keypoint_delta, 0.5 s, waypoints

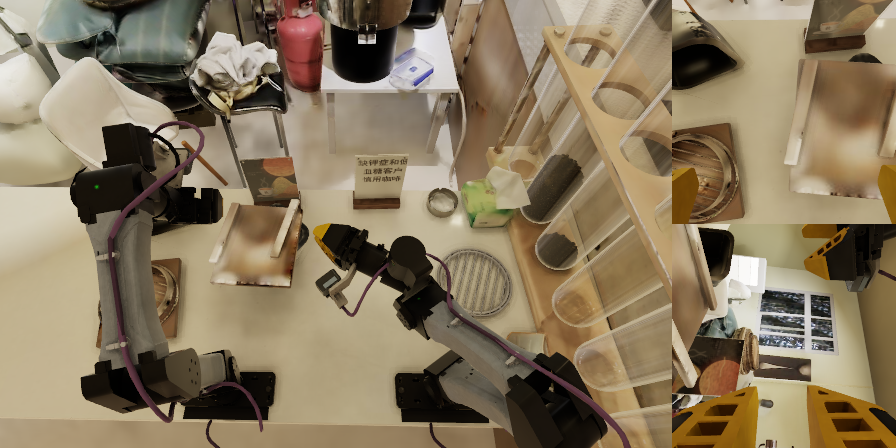R -46 644 364, -88 -4 47, -3 -99 -13, 23. L -295 601 404, 0 88 48, 100 1 -2, 93. Camera 905, -2 86 52, 100 2 0

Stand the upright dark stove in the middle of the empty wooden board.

R443577398562577561550478578
